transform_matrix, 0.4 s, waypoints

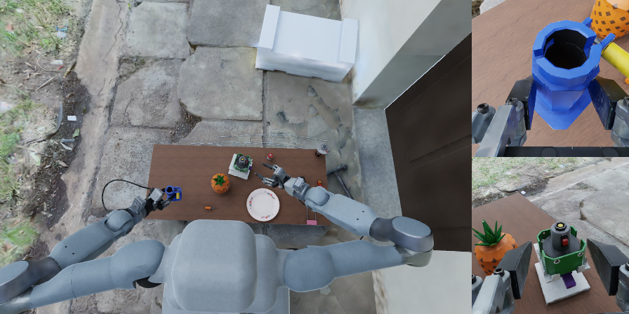R 395 -133 374, 52 77 -38, 82 -57 -1, 54. L 281 280 319, 55 -43 -72, -61 -79 1, 44. Camera 70 -38 1529, 31 1 -95, 3 -100 0
right matrix: 0.227 0.824 0.519 0.395 0.307 -0.566 0.765 -0.133 0.925 -0.014 -0.381 0.374; gripper: 0.054
left matrix: 0.570 -0.613 0.547 0.281 -0.437 -0.790 -0.430 0.280 0.696 0.006 -0.718 0.319; gripper: 0.044

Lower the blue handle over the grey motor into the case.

right matrix: 0.090 0.861 0.501 0.380 0.149 -0.509 0.848 -0.160 0.985 -0.002 -0.174 0.376; gripper: 0.055
left matrix: 0.506 -0.703 0.499 0.330 -0.498 -0.711 -0.496 0.188 0.704 0.003 -0.710 0.376; gripper: 0.032
